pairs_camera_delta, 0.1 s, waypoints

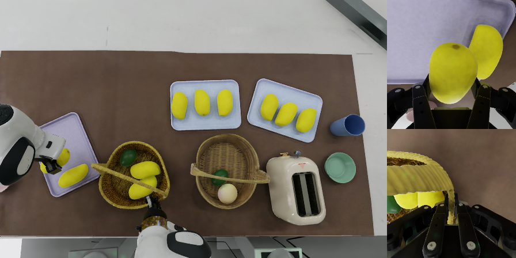R -136 261 743, -15 -15 98, 36 91 20, 11. L -508 119 745, -21 44 88, 57 78 -25, 61. Camera 851, 2 -16 -99

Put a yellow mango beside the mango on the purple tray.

R: position x=+0 y=+0 z=-1 rotation rx=+0.0 ry=-0.3 rz=+0.0 grip=-11 | L: position x=+4 y=+4 z=+41 rotation rx=-2.3 ry=-2.4 rz=+1.9 grip=-39
